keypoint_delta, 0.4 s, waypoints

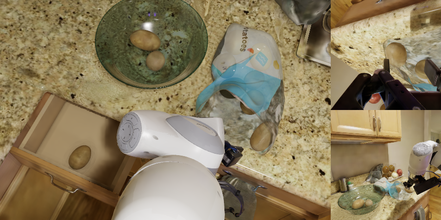R 149 906 298, 61 77 19, -57 26 78, 57. Camera 1010, 0 92 39, 100 0 0

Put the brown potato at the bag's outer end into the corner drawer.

R535560539537443482542487474
